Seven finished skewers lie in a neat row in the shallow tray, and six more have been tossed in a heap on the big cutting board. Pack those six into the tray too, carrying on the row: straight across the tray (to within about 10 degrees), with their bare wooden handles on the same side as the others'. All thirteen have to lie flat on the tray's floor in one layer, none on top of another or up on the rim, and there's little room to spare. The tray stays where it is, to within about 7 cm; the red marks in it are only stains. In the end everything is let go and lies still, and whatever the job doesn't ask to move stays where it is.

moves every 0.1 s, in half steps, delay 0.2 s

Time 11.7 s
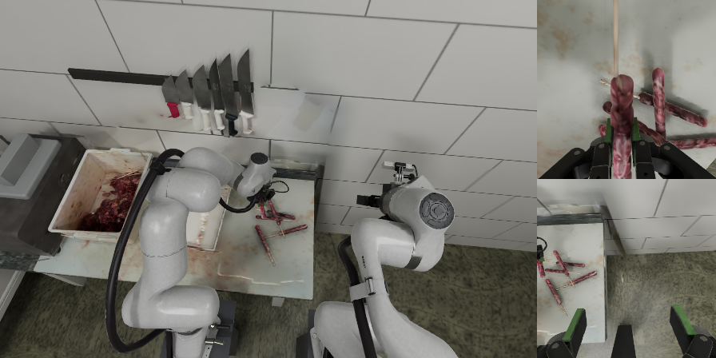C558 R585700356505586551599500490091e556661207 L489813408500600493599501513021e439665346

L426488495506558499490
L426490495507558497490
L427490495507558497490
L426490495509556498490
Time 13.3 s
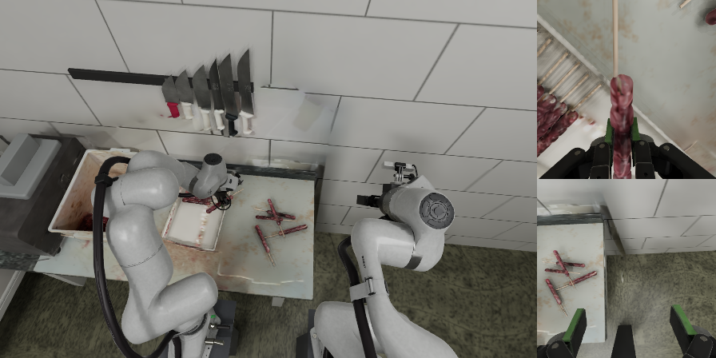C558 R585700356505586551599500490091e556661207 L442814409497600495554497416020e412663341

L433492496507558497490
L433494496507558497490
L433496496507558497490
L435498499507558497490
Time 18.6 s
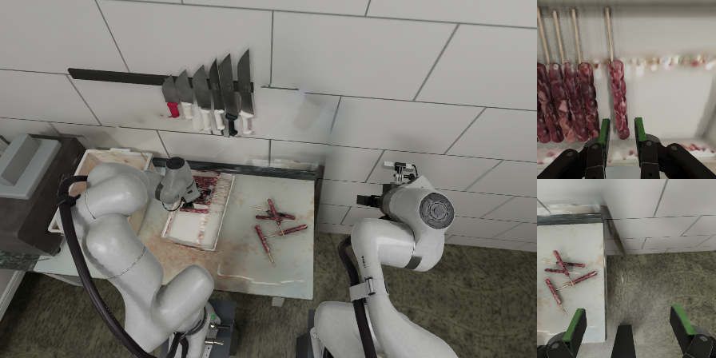C558 R585700356505586550599500490091e556661207 L415814409500600500485500401042e396664333

L592488482499502494500
L592490482499502494500
L595490485
L595490487501498494500
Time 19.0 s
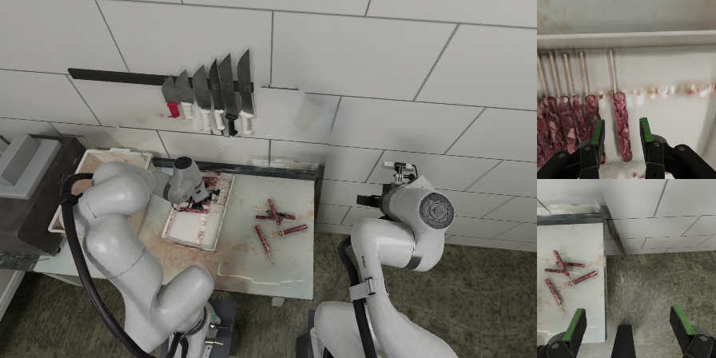C558 R585700356505586550599500490091e556661207 L429813406505600498482499402043e398664335

L596490489501498494500
L596490489504496493500
L596492491504496493500
L598492492504496493500
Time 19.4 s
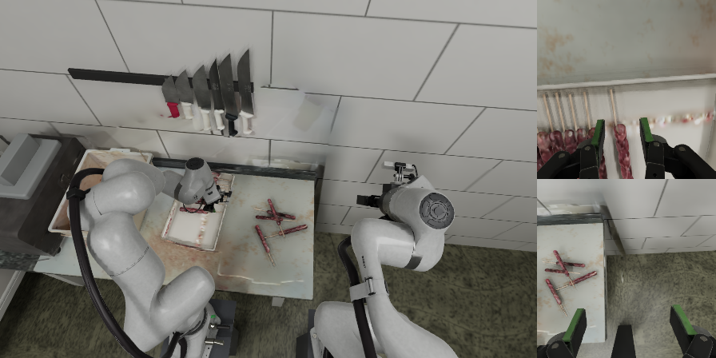C558 R585700356505586550599500490091e556661207 L442813404508600496480498402043e402663336

L600494492504496491500
L601494494504496491500
L601496494502496490500
L604498493502496490500
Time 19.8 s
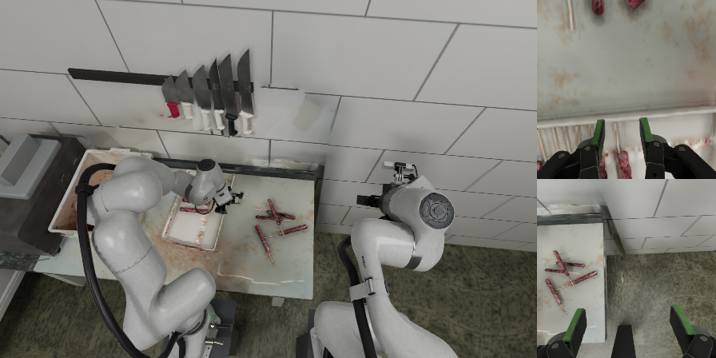C558 R585700356505586550599500490091e556661207 L458812401512599495478498402043e407663339

L605500495502496488500
L607502496502496488500
L609504494503496486500
L609504496501496486500
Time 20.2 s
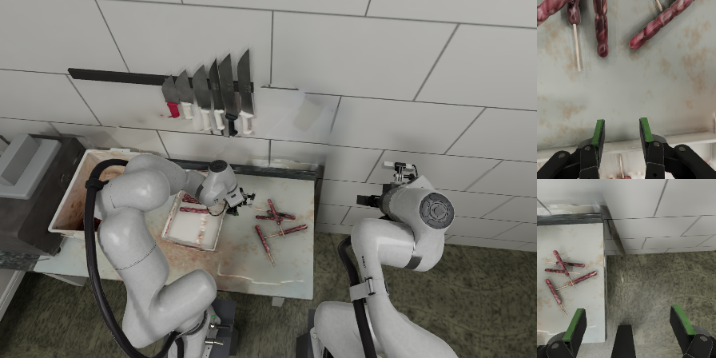C558 R585700356505586550599500490091e556661207 L472812398515599494477498403043e411664341

L609506498501494486500
L606508501500494488500
L596508508502494488500
L582508511502494490500
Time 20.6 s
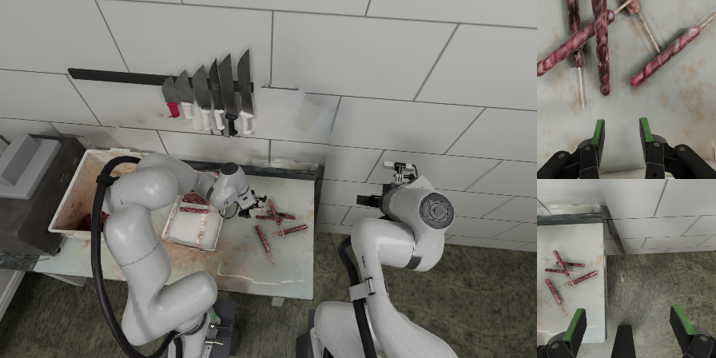C558 R585700356505586550599500490091e556661207 L484812395519598493476498403043e415665344

L569514512502494490500
L556520516502494492500
L548524516504492493500
L540524516503492495500
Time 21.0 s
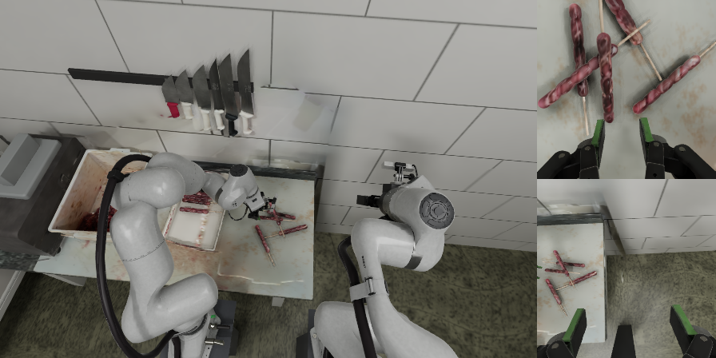C558 R585700356505586550599500490091e556661207 L494813394522597492474498403043e419668347

L533524517503492495500
L531522519503494496500
L529520518505494497500
L529520518505494497500
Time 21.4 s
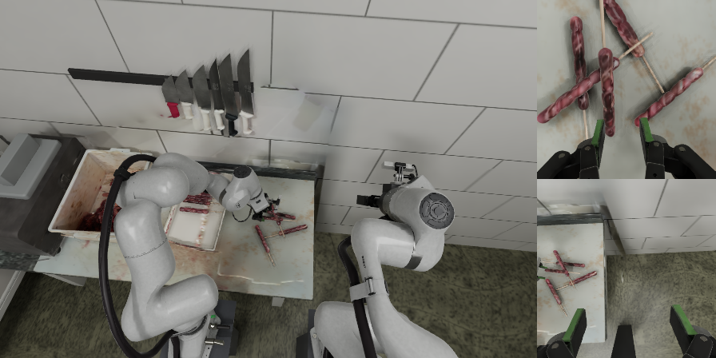C558 R585700356505586550599500490091e556661207 L498815393523597491475497403043e421670349

L529520518505494497500
L523516519505494497500
L518512520505492497500
L514510521505492497500
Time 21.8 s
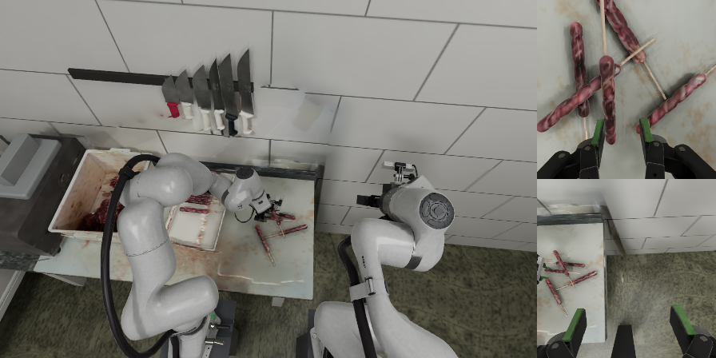C558 R585700356505586550599500490091e556661207 L500816393523597491475497403043e422671350

L512510521505494497500
L512508519505494497500
L512508519505494497500
L509508514505496497500
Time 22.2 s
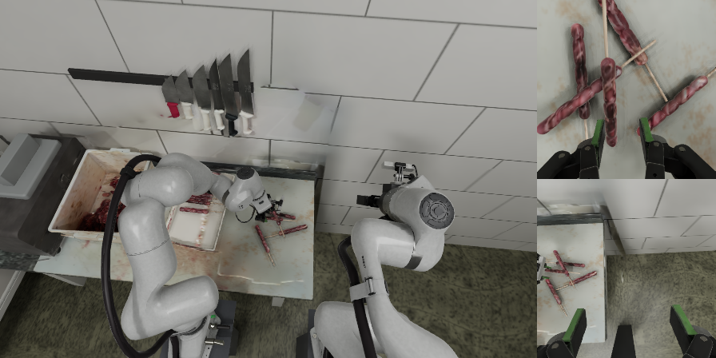C558 R585700356505586550599500490091e556661207 L500817394524597492476498403043e423672350

L506508509
L503504505
hold
hold
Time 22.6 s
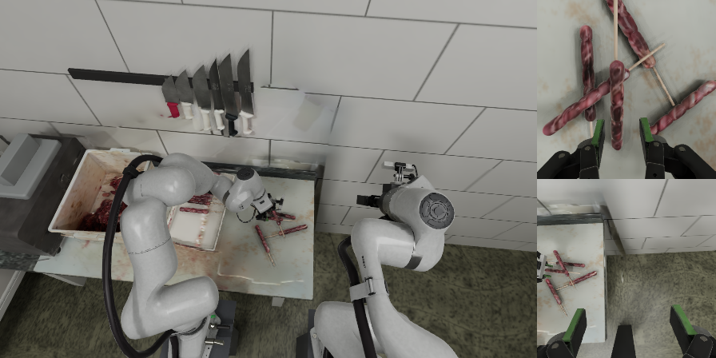C558 R585700356505586550599500490091e556661207 L502818395525597494478500403043e423673351

hold
hold
hold
hold
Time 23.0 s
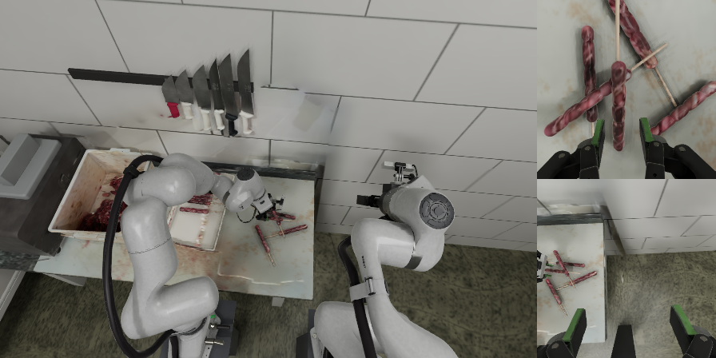C558 R585700356505586550599500490091e556661207 L502818395525597494477500403043e422674351

L493504503497504493500
L489512506495508485500
L486516507495510485500
L488520508497508487500
L499526504496506491500
L515528499497506493500
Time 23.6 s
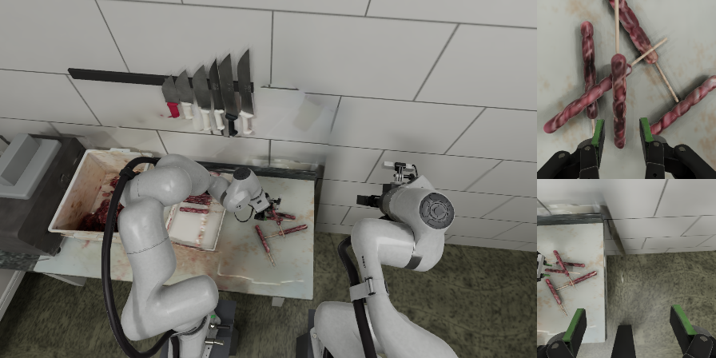C558 R585700356505586550599500490091e556661207 L499820397529596493476500403043e420676352

L525536497499506496500
L525544497501506496500
L525548499
L522548501
